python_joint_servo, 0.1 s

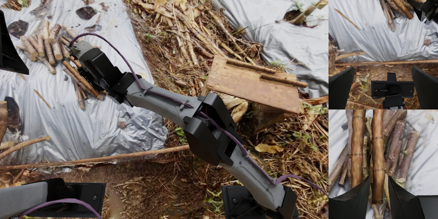R joints 56 150 132 -4 4 2, 405 275 94, 57 72 -39, 78 -62 -1, 28. L joints 11 85 111 -87 5 10, 272 359 306, 48 2 -88, 1 -100 -1, 87. Camera 60 2 553, 43 1 -90, 2 -100 0
right.servo_j([0.977, 2.625, 2.295, -0.070, 0.074, 0.041])
right.gripper.move(0.028)
left.servo_j([0.201, 1.479, 1.932, -1.525, 0.079, 0.175])
left.gripper.move(0.087)

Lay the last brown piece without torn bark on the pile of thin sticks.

right.servo_j([0.966, 2.596, 2.337, -0.134, 0.103, 0.036])
